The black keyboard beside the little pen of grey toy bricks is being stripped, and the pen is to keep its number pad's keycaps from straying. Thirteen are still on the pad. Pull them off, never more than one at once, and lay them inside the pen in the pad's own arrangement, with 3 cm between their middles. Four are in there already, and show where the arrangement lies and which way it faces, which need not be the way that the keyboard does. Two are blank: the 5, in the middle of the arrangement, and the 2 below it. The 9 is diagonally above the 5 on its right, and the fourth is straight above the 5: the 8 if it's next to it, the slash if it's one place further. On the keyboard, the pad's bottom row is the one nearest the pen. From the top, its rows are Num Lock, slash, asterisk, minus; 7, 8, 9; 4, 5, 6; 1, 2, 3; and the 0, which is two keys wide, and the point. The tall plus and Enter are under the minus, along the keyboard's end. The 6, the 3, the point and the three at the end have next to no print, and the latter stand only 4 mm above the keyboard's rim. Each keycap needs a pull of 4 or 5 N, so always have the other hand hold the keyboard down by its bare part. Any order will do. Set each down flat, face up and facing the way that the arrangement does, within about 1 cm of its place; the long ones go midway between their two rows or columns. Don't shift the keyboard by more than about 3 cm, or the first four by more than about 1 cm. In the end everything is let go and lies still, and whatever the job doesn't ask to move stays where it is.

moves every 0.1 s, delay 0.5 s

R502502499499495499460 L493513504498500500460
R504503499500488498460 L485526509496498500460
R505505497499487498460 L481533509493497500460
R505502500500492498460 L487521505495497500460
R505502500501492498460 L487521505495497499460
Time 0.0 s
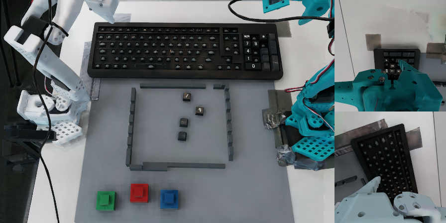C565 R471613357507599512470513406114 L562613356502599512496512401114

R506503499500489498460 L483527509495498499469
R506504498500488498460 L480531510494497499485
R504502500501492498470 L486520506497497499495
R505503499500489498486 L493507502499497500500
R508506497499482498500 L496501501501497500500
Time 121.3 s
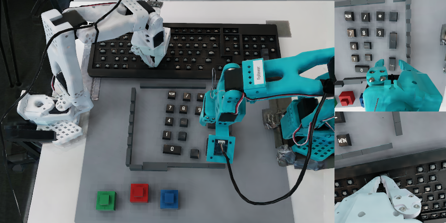C565 R485641346500600500598500478000 L518632308500600502599500490026

L520500525500501498500
L523500528
L521500525
L521501525499502499500
L521501527499500499500
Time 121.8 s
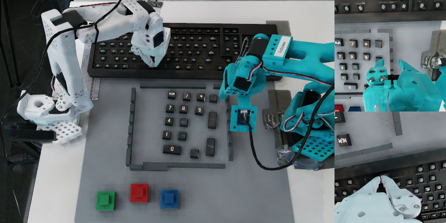C565 R485641346500600500598500478000 L528631322500600503600500493026

L519500526
L516503522
L514505517500501500500
L512505514
L509504512
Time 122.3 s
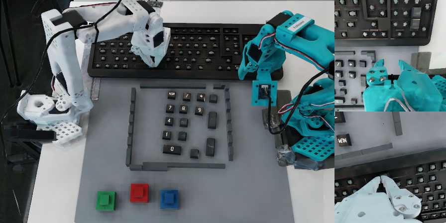C565 R485641346500600500598500478000 L539632334503600502600498495026

L508503510499500500500
L507502509
L506502508
L506503507
L507502507
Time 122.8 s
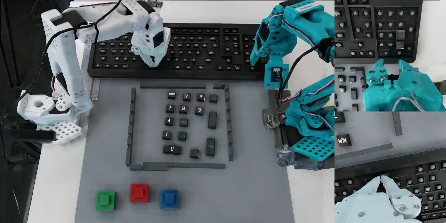C565 R485641347500600500598500478000 L546634342503600502600497495026

L507502508
L505501506
L503501503
L502500502
L502500502
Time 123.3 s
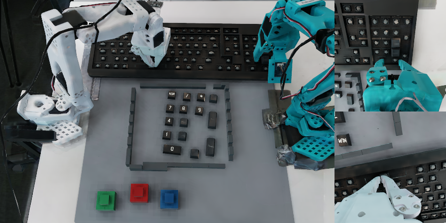C565 R485641347500600500598500478000 L548635346503600501600497496026

L502500502
L502500502
hold
hold
hold
hold
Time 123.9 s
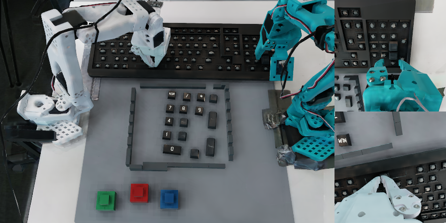C565 R485641347500600500598500478000 L549635347503600501600497496026

R500504500 L501504499
R499507500 L502508499499501500500
R500506500 L500509498
R500505500 L499509497
R500505500 L496506498499499500490
R500505500 L493504499500498500490
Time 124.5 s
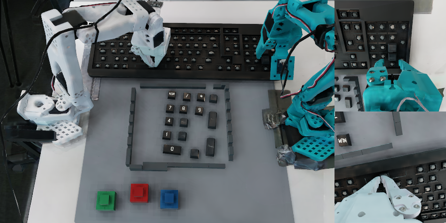C565 R485641347500600500598500478000 L550635348503600502600497496026

R500505500 L495503498500499500477
R500505500 L498503498499500500482
R500505500 L499502497499500500486
R500505500 L498502497499500500486
R500505500 L499502498499500500486
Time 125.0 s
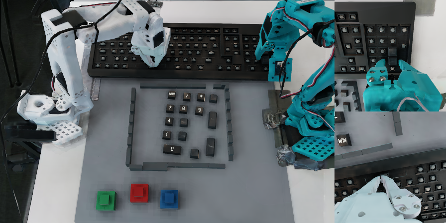C565 R485641347500600500598500478000 L549638349503600503600497496021

R500505500 L499502498
R500505500 L499502497
R500505500 L500496498
R500505500 L501492498499501500490
R500505500 L501492500
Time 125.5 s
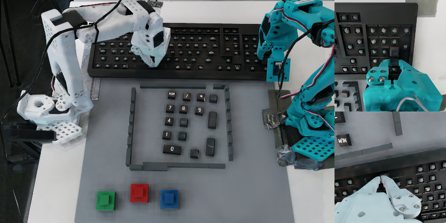C565 R485641347500600500598500478000 L549638349503600504600497496015

R500504500 L501491499
R499503500 L501489499
R500502500 L501490500
R500501500 L500490503
R500501500 L500489504
R500501500 L500491503
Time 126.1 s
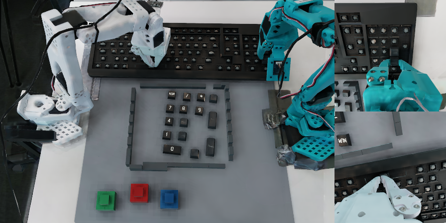C565 R485641347500600500598500478000 L549637349503600503600497495015

L500493503
L500495503
L500495504
L500495504
L500496503
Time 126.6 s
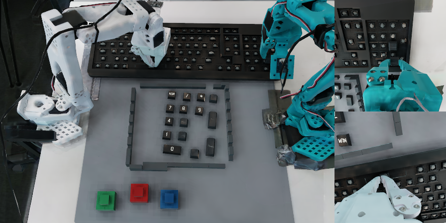C565 R485641347500600500598500478000 L549634347504600499600496495015

L500497502
L500498501
hold
hold
hold
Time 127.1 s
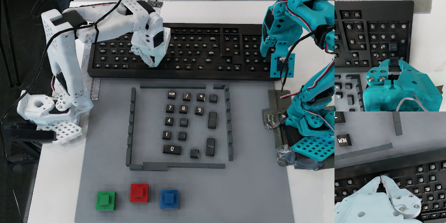C565 R485641347500600500598500478000 L549633348504600501600496495015

L490498489
L480497478500501500490
L486500482
L486501482
L481501475499501500490
L477501470
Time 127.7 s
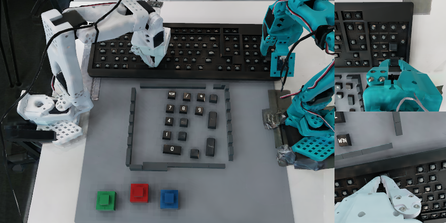C565 R485641347500600500598500478000 L548632348503600503600497494015

L486501481
L486502480499499500490
L481502474
L477502470499499500490
L487502481
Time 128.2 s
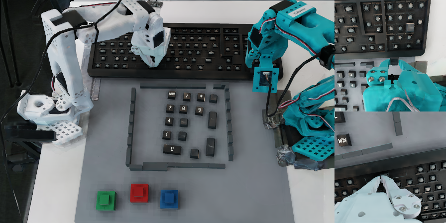C565 R485641347500600500598500478000 L539631338502600503600498491015

L486501481
L480501476499501500490
L477501471
L486502482
L486504482
